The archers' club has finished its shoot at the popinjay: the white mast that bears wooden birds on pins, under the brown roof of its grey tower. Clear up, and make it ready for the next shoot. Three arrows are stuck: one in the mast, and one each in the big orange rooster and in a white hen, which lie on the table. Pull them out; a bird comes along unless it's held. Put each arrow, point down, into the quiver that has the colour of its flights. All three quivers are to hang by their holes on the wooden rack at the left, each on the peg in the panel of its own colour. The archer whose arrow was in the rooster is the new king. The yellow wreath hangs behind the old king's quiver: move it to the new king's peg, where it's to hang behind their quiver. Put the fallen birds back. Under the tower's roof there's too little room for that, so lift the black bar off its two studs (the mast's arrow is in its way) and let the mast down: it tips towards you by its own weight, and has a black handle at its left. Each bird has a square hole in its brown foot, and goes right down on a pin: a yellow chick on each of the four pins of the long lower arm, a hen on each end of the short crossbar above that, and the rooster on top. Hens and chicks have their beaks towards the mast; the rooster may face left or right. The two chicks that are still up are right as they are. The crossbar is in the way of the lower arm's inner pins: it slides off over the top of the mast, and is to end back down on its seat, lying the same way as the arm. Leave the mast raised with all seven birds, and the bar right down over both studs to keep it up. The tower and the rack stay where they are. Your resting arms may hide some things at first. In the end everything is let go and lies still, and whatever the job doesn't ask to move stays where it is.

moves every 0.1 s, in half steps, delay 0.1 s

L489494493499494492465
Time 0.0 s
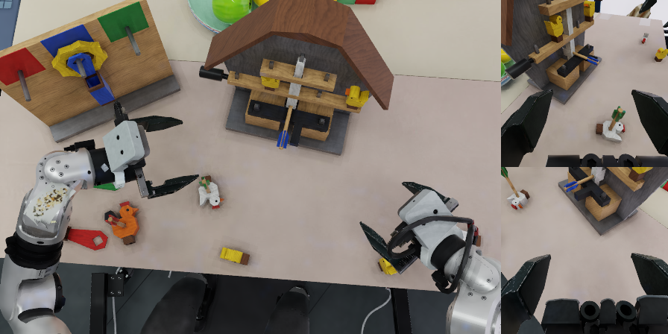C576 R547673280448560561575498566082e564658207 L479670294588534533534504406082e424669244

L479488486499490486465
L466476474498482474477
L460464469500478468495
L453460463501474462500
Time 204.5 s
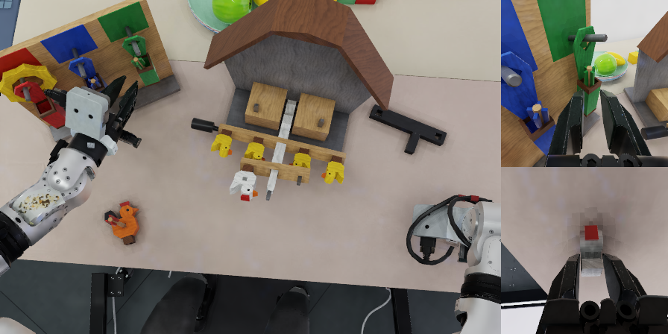C576 R593705267522597493525502597018e564646227 L459665320532520592594507466016e415637247

R498506498500498500483
R496506498500498500483
R498506498500498500483
R498506496
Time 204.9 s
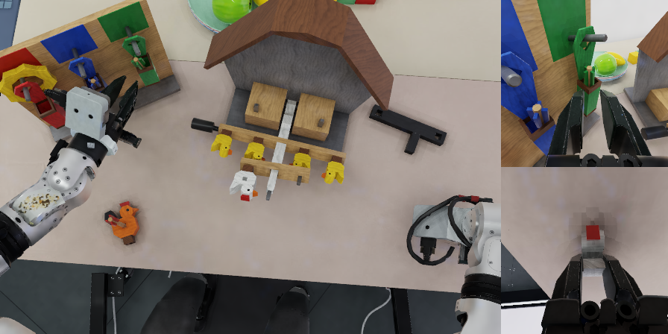C576 R593705267522597493524501597018e564646227 L459665320532520592594507466016e415637247

R498506496
R498506498
R500506496
R498492496
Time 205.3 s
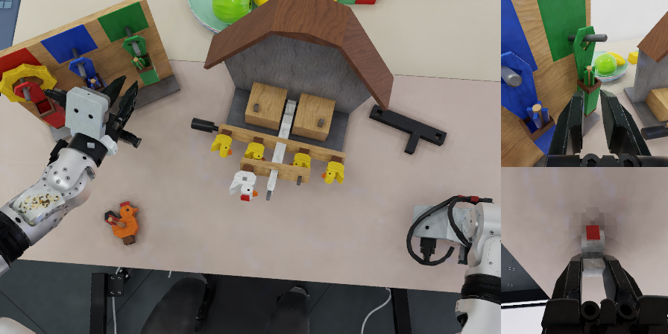C576 R593705267522597494524501597018e564646226 L459665320532520592594507466016e415637247

R498478498
R498458496
R500438500
R498450506
R499472508
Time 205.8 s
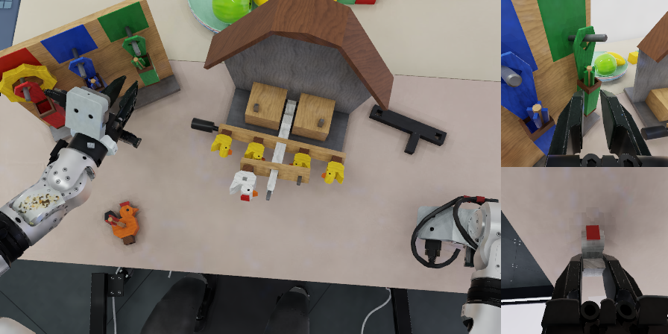C576 R593698266523597492524503597018e565644225 L459665320532520592594507466016e415637247

R498488506
R498488506
R498490506
R500490506
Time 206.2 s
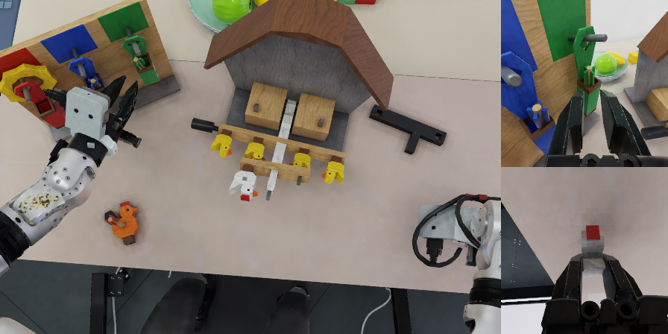C576 R592698266522597492524503597018e565643225 L459665320532520592594507466016e415637247

R500492504
R500494504
hold
hold
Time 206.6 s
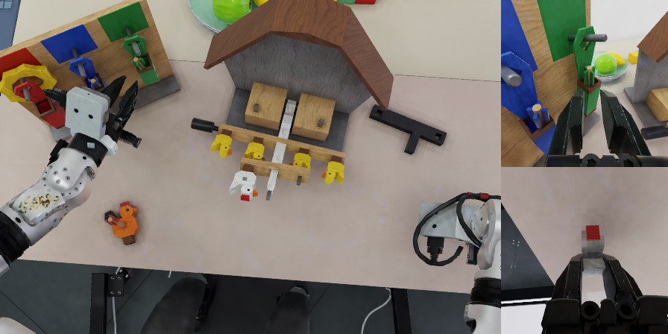C576 R592697267522597493524501597018e565642225 L459665320532520592594507466016e415637247

hold
hold
R484482505504494506490
R469464510509488509490
R445438520517478517490
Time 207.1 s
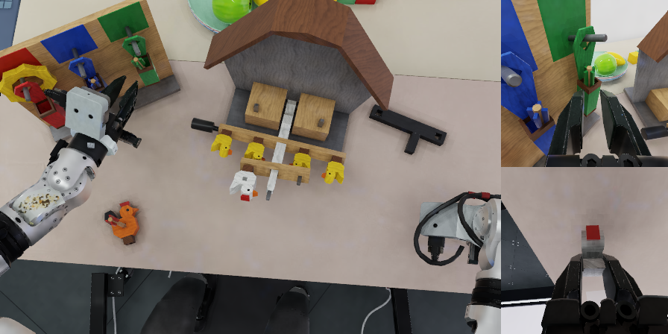C576 R591694268520598496522499598018e565640224 L459665320532520592594507466016e415637247

R428426526522472520490
R418422528524470524490
R412426529524468526490
R412438525524468528490
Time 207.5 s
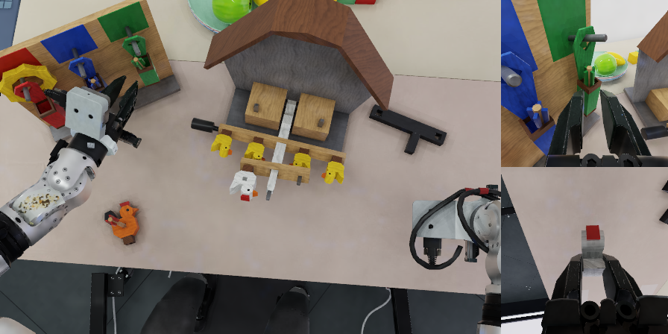C576 R578681273508599511507488599018e565633220 L459665320532520592594507466016e415637247

R411444523526470528490
R411458523528472530490
R409468523528472532490
R409476519528474532490
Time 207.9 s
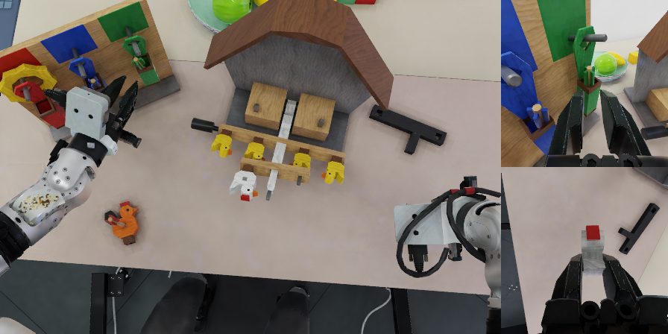C576 R564673276490596525494474596018e564627217 L459665320532520592594507466016e415637247

R409478517528474532490
R411480513526478532490
R411480511527478536490
R416476506527480536490
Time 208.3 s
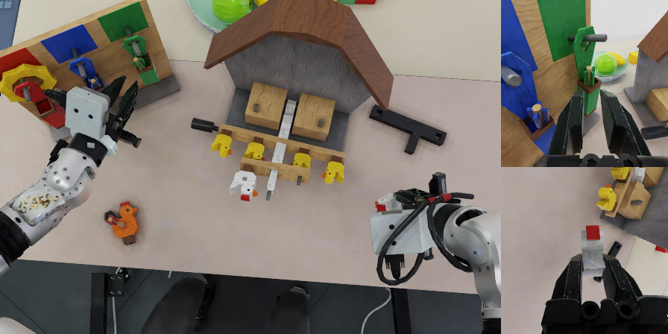C576 R548668280469587538486456589018e562623214 L459665320532520592594507466016e415637247

R418476504527482536490
R420482502527484536490
R420490502529484536490
R422506500529486536490
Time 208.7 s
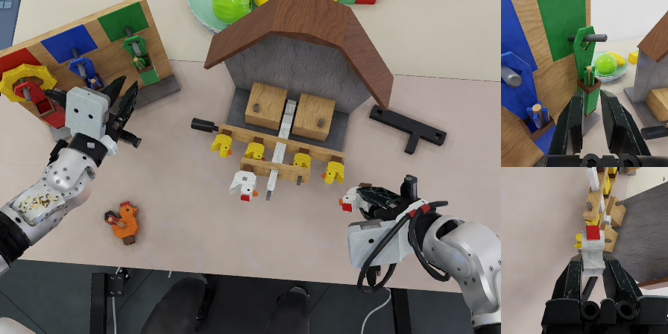C576 R533664281448571547488439579018e562621214 L459665320532520592594507466016e415637247

R426520498529486534490
R435532495524488530490
R447536494520490525490
R464532495515494519490
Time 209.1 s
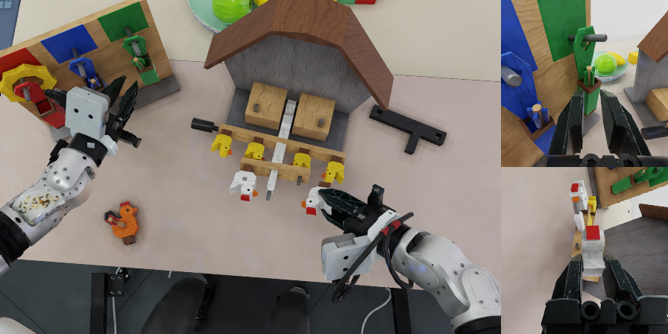C576 R521666281432552552495426567018e563625215 L459665320532520592594507466016e415637247

R472528496511496515490
R478524496509498513490
R480522496507498512490
R486518497505500510490
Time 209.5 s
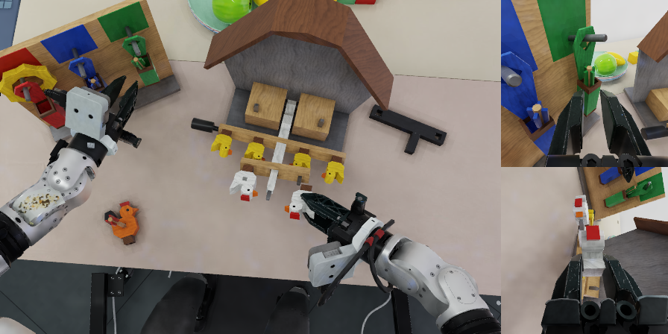C576 R516669280428542554499421561018e565630217 L460665320532520592594507466016e415637247

R490516503502500506490
R496516506502500504490
R499516510
R501516512502500504490
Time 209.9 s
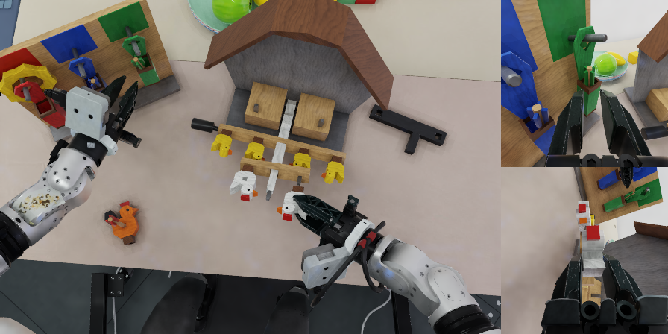C576 R514671281426539555501419559018e566634218 L460665320532520592594507466016e415637247

R499512508
R500510502
R500504498
R498504498
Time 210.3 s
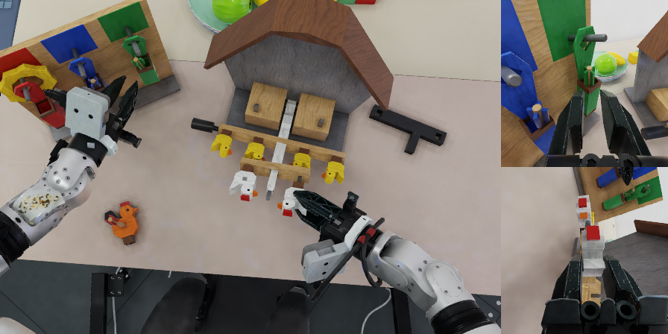C576 R514672282426538555502419558018e566636219 L460665320532520592594507466016e415637247

R498504498
R498504498
hold
hold
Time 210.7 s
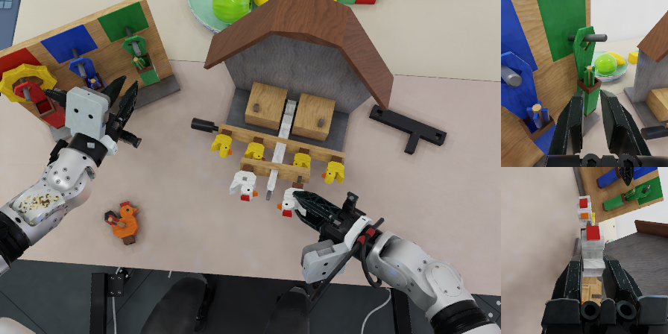C576 R514673282425538555502419559018e566636219 L460665320532520592594507466016e415637247

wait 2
R502500500
R504502500498502502490
R506502500
R504502502
R504502506
R503502508
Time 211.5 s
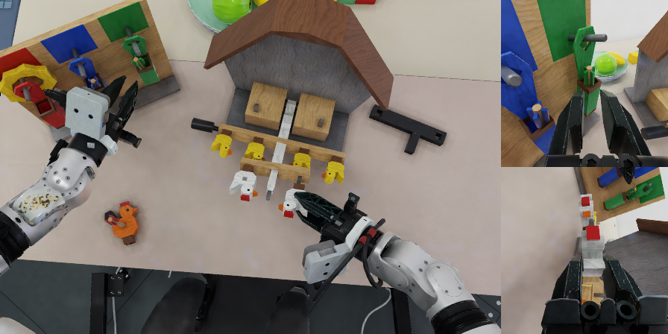C576 R515674282425538555503420559018e566637219 L460665320532520592594507466016e415637247

R503504508
R503502508
R503502508
R503502508
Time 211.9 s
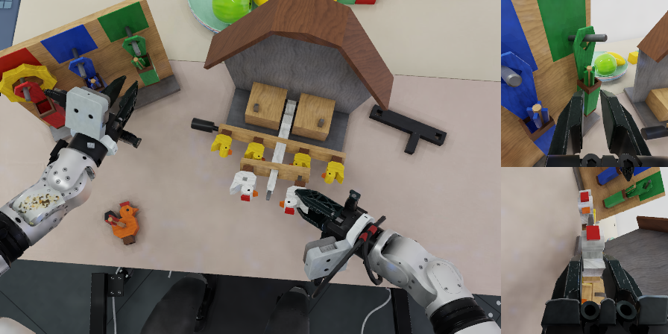C576 R515674283425537555504420560018e566639219 L459665320532520592594507466016e415637247

R503504508
R503504508
R502504506
R502502504
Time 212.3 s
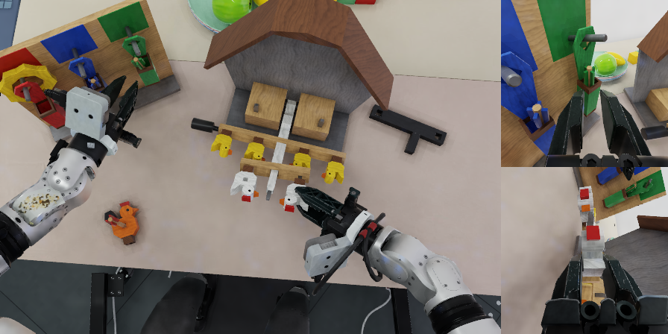C576 R515675284425537555504420560018e566640220 L459665320532520592594507466016e415637247

hold
hold
hold
R502500504 L493508481498508498515
R501502508 L483518461498516498515
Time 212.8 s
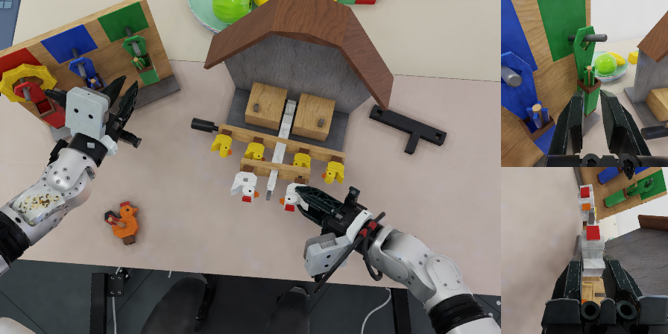C576 R515675285425538555503420560018e566640220 L459666319533521592594506465022e414637245

R501502508 L475526440498524496509
R500504506 L477530432498528498500
R500502504 L479528433498528498500
R500502504 L483528433498528498500
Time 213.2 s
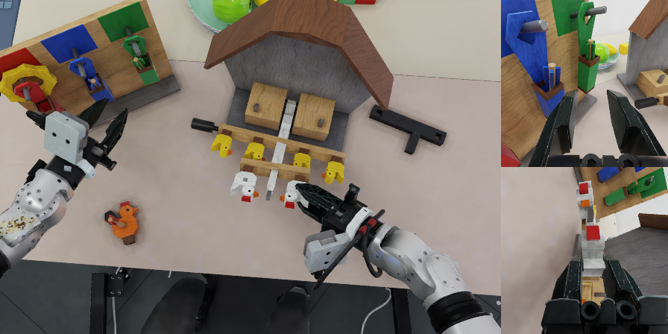C576 R516676286425538555503420559018e566641221 L453670309545522587588504454030e411636238

R500502504 L481530429496528498500
L477530430496526498500
R500502502500500502514 L474532428494524498500
R498500500500500502511 L474534428494524500500
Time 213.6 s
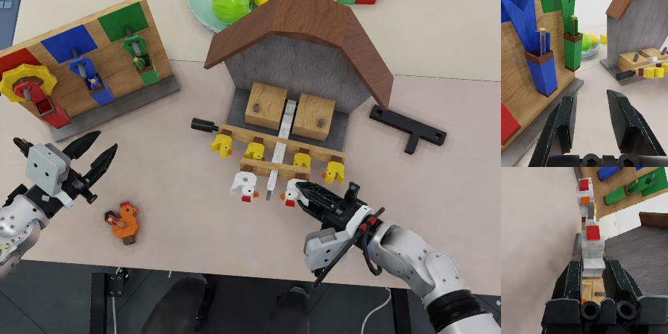C576 R516676286425538555503420559019e566642221 L449675297558523578580501440030e409634232

R498500500500500502509 L471534430492522503500
R505494492 L472534426490522505500
R513490485 L470536424488520505500
R519488483 L470536424488520505500
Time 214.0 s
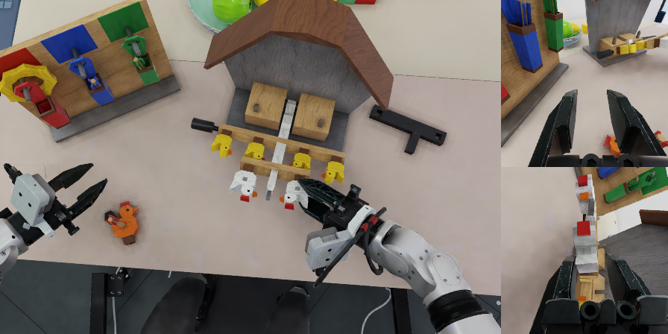C576 R517676286426539555503420560028e566641221 L444680284568527569571499430030e408633228

R521484482 L476540428488518507500
R521482484 L477540436489512509500
R519482485 L482538443489508511500
R515484489 L484534449489508509500
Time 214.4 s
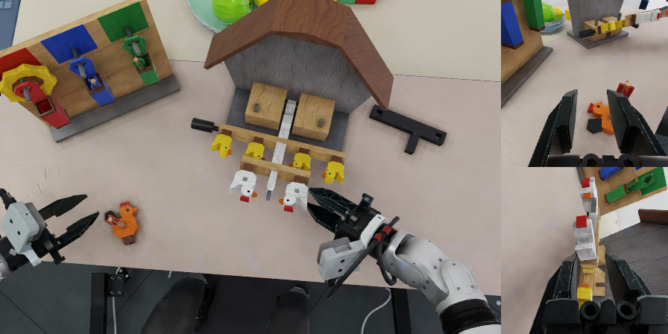C576 R521675282426538555503420560028e566637218 L441685274573532561564498424030e408633227

R510488493 L487526463490506507500
R506492498 L498522472493504509500
R502494500 L510518477495504510500
R502496500 L514518477495504510500
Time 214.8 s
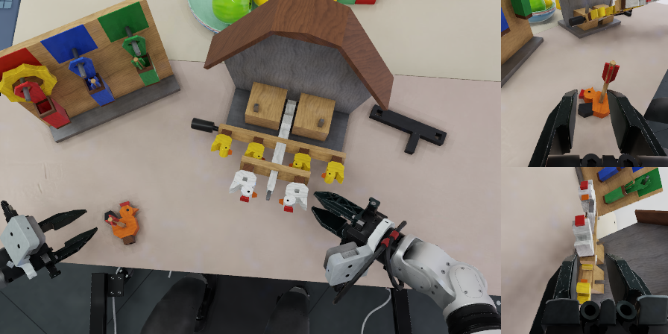C576 R522674281425538555503420560028e566636218 L440687270573537557561500421030e408633226

R502496500 L512516479495504510500
L511512483497504508500
L511512485497504508500
L513512485497504508500
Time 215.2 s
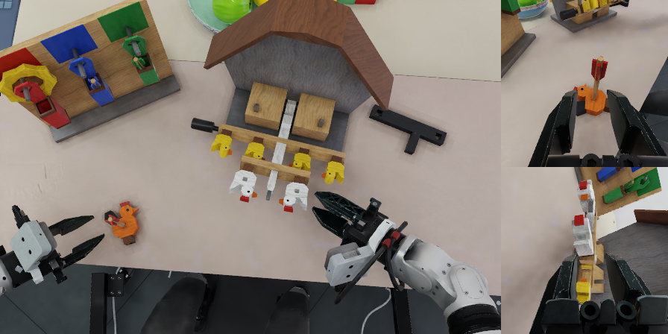C576 R522673281425537555504420560028e566636218 L443688268574540554558503419030e408632225

L507512487497502508500
L501510490496500504500
L497508492
L495506492
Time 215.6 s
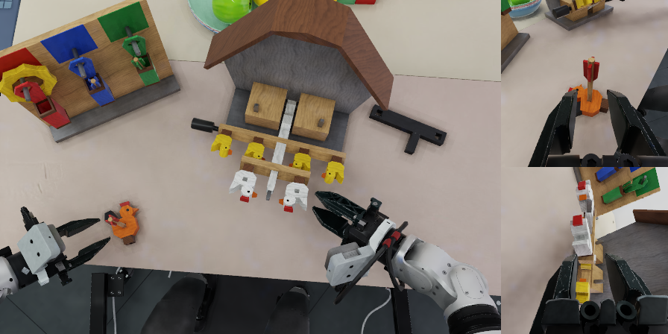C576 R522673281425537555504420559028e566636218 L444689267573542553557505418030e408631225

L495506492
L495508492
L497508492
L498506494
L500504496
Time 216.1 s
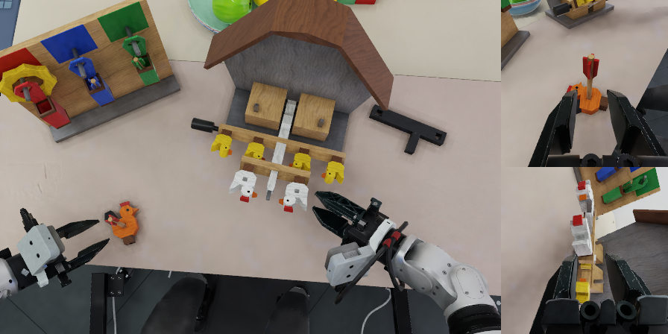C576 R522673281425537555504420559028e566636218 L444689266573543553558504418030e408631225

hold
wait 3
L511506511
L520512521498502500500
L528516524
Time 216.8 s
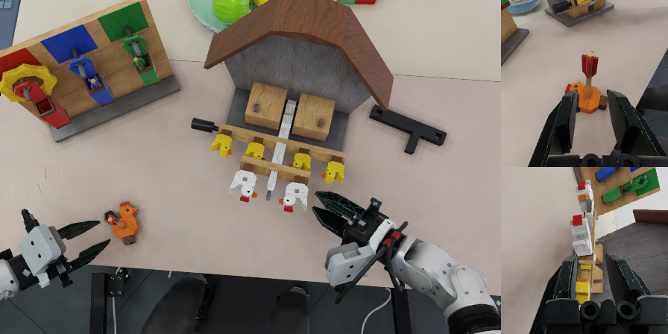C576 R522673281425537555504420559028e566636218 L445691267573544553557503418030e408632226

L530514524
L523510518
L519506515
L511502511
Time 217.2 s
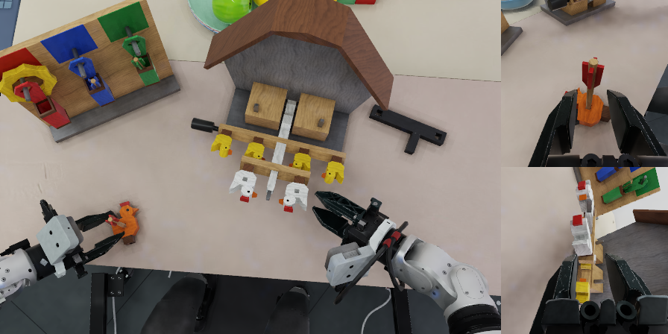C576 R522673281425537555504420559028e566636218 L449693270573544552557502418030e408634228

L509498507
L504496506502500500469
L504496506502500500469
L502496506502502500482
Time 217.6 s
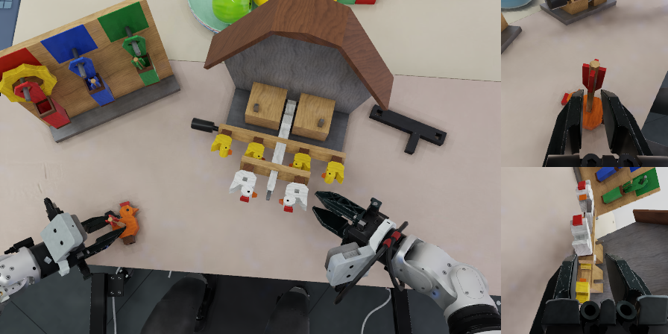C576 R522673281425537555504420559028e566636218 L450694270573545552558502418006e408635229

L502496504502502500494
L502496504502502500494
L502498502502500500494
hold
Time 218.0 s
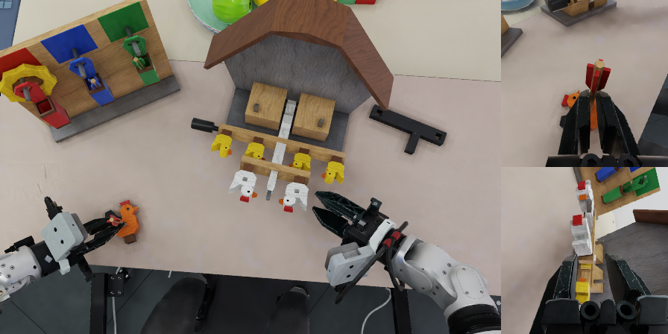C576 R522673281425537555504420559028e566636218 L450693271573544552557503418006e408635229

hold
hold
hold
L500484500
L500468500
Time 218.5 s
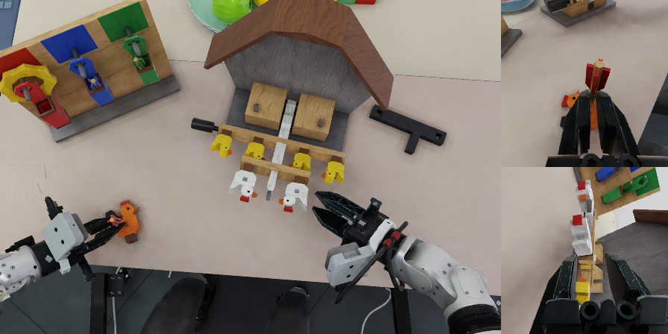C576 R522673281425537555504420559028e566636218 L450693271573544553557504418006e408634228

L500454500
L502448500
L502464500
L504484500
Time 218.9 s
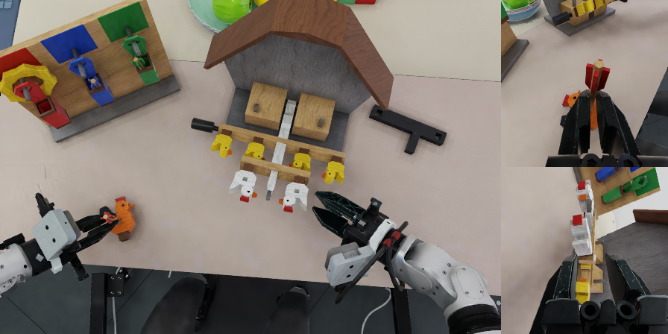C576 R522673281425537555504420559028e566636218 L449685271572544553557505418006e408630224

L504498500
hold
hold
R511486489498498500509 L506492506508500499494
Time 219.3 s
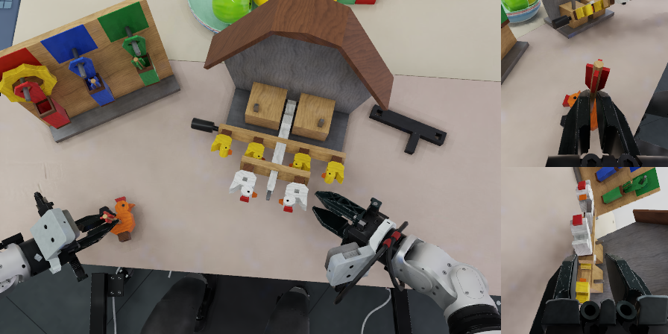C576 R522673281425537555504420559028e566635217 L450685271573544553557504418006e409629224

R522474478496496500509 L513488507516500499494
R499454486484494507506 L521482510528502500494
R466444501477492512500 L525480510532504502494
R455446509475492514500 L521486506528504502494
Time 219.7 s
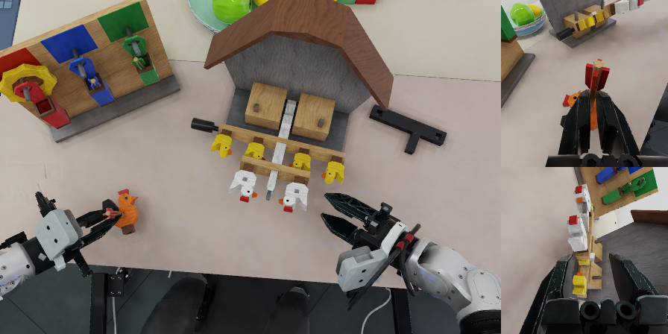C576 R523667279423539550504424565037e565632217 L452682274573537558557515419006e408630224

R451448514475492512500 L521486506528504502494
R447450518473492512500 L523486506530504502494
R443450518473492514500 L521486508530504504494
R443452518469492512500 L521486508530504504494
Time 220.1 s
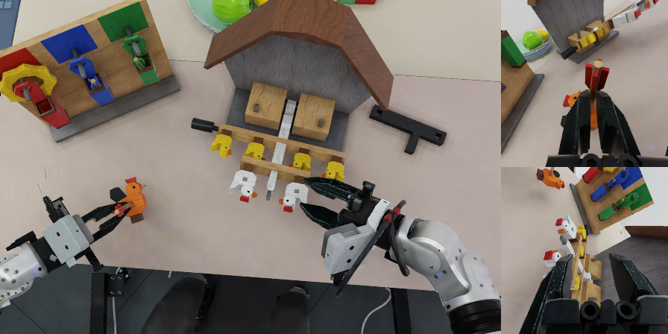C576 R513658282418540541505434575037e565633220 L456680276574527562555529422006e408632227

R443450518469492512500 L521484508530504502494
R447454518471492510500 L521480508530504502494
R449456518469494510500 L523478512536504501494
R447454518469492510500 L527476514542504503494
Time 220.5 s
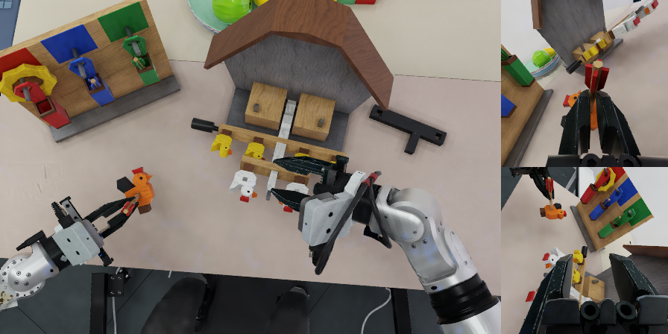C576 R503649285413539529505447585037e564636227 L459678279574517565554543428006e408634229

R463468513476496506500 L523480508532504502494
R471476512480496503500 L521478510532504504494
R473478512480496503500 L523476514538502503494
R471476510484494505500 L531472516546504503494
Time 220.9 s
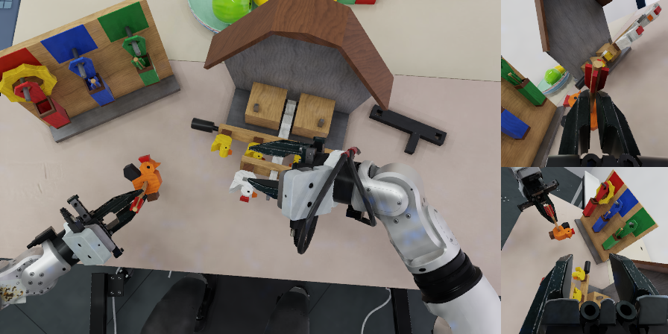C576 R496642287410538522504457590037e561637235 L464674282575503566553557437006e409637233

R481484509486498503500 L531472514548504504494
R490494505494500500500 L531472512548504504494
R494496500 L531470508548504504494
R498498498 L530470504548504504494
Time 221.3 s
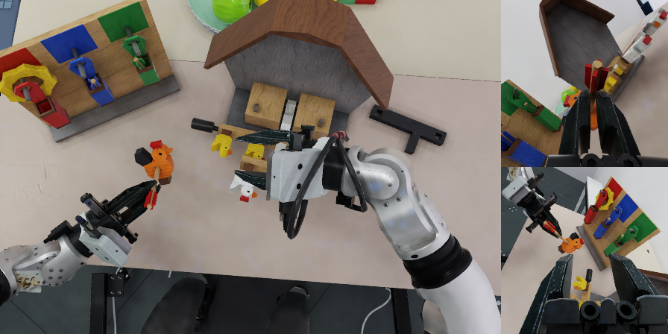C576 R494641288410538519504463593037e560637239 L469670285577487563551572453006e410640237

R496496498 L530468502550504504494
R496496498 L532468500550504502494
R496498498 L532468496550504502494
R496496498 L530468494550504502494
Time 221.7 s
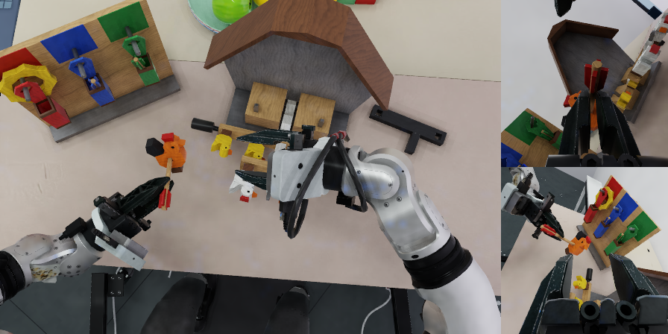C576 R494641288410538520504463593037e559637239 L474666286578472556549583473006e411643240

R498496500 L530466494550504504494
L531466492550504502494
L531466492552504502494e509522513
L531466490552504502494e511524513
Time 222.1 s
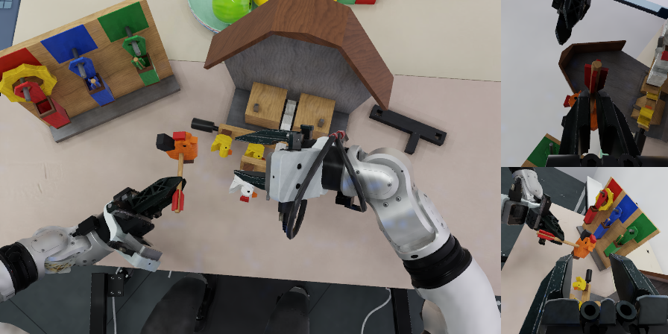C576 R493640288410538519504462593037e559637239 L480661286580460545547588495006e413646243

L529464492552504502494
L528464494550504500494
L526470494542504501494
L520474495536502501494
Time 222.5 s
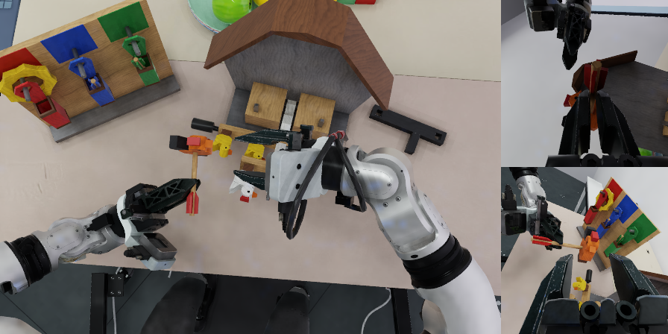C576 R493640288410538519504462593037e559637239 L484656286581451531546587517006e415649245

L512480495524500500494
L510482495520500498494
L512482495522502498494
L516480493524504498494
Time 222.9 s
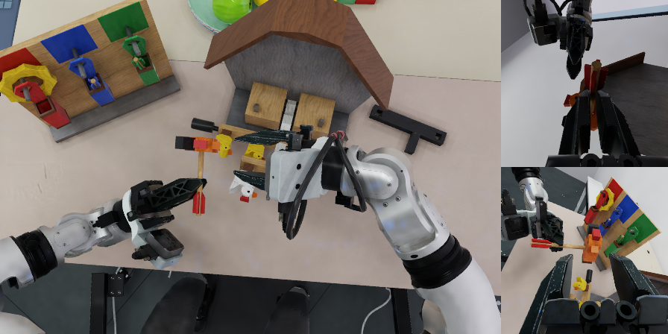C576 R493640288410538519504463593037e559637239 L486653285582448525545585527006e416650247

L516480495526502500494
L512480495522502500494
L508484497516502499494
L504488498510502497494
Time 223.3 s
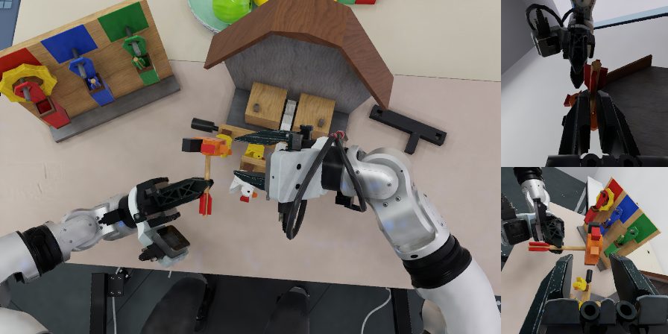C576 R493640288410538519504463593037e559637239 L488652285583447519545582535006e418650248

L502490498506502498494
L502490498
L502490498
L502492498
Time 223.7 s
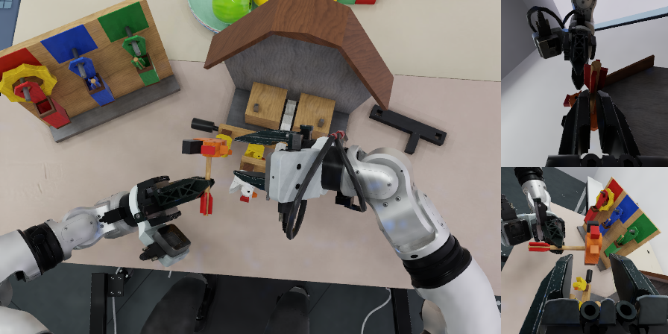C576 R493640288410538519504462593037e559637239 L489651285582446518546581536006e418650249

L500494498
hold
hold
hold
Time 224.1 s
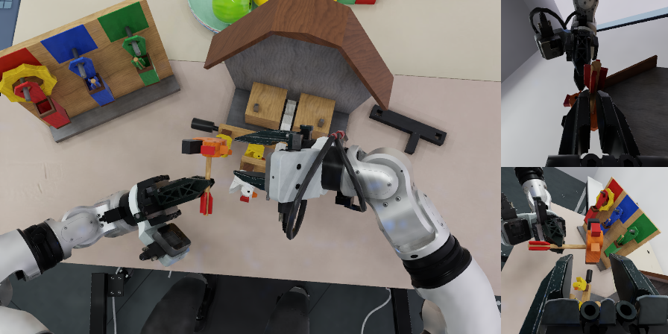C576 R493640288410538519504462593037e559637239 L489650285582446517546581536006e418650249

hold
R490504507496502502500
R483506515492506505500
R475510518492506503500
R477514516494506500500
R483512511
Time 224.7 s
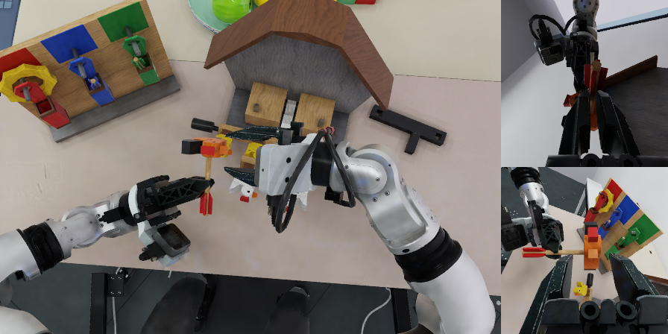C576 R489641290409537519505466594037e558638242 L489650285582446517546581536006e418650249

R487510509
R486508507
R484508505
R486508505
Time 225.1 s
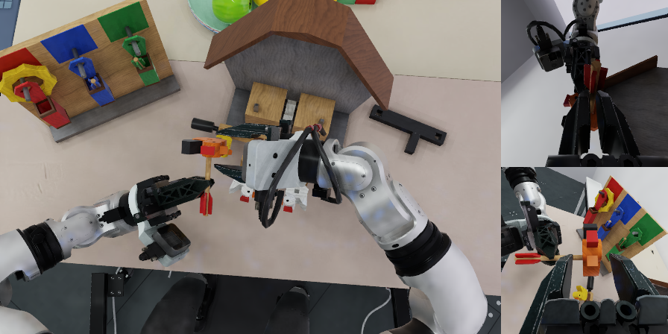C576 R487643291409537519506466594037e556638244 L489650285582446517546581536006e418650249

R486506505
R486508505
R488506505
R494504504
